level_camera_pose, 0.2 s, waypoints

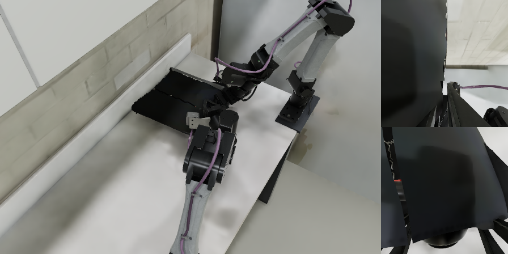R 122 913 861, -47 85 21, 67 19 72, 89. L 57 846 790, -33 5 94, 0 -100 6, 10. Camera 974, 0 78 63, 100 0 0
R531728465453585521567519572089 L514711448467505594500400506010

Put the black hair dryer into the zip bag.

R537729461446580528560512579090 L514712448467505594500400506004
